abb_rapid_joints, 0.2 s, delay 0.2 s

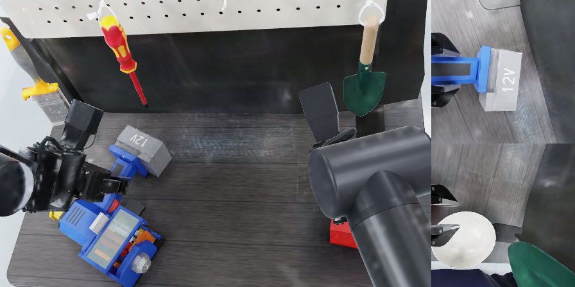R joints -28 -19 28 -78 -39 69 -24, 539 -220 99, 47 -9 -88, 21 -96 21, 27. L joints -32 23 -39 -67 40 55 4, 542 197 56, 43 -16 -89, -32 -95 1, 38. Camera 154 -200 856, 49 23 -84, 12 -97 -19
T_ROB_R: MoveAbsJ [-28.0,-19.4,28.2,-78.0,-38.7,68.8,-24.3], vmax, fine, tool0;
T_ROB_R: g_MoveTo 27.4;
T_ROB_L: MoveAbsJ [-32.0,22.8,-39.1,-66.7,39.7,54.8,4.3], vmax, fine, tool0;
T_ROB_L: g_MoveTo 37.5;

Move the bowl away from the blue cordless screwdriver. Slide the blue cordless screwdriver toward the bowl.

T_ROB_R: MoveAbsJ [-28.2,-19.4,28.3,-77.9,-38.7,68.8,-24.3], vmax, fine, tool0;
T_ROB_R: g_MoveTo 28.1;
T_ROB_L: MoveAbsJ [-37.0,22.9,-48.8,-63.4,34.2,51.2,-7.5], vmax, fine, tool0;
T_ROB_L: g_MoveTo 0.0;
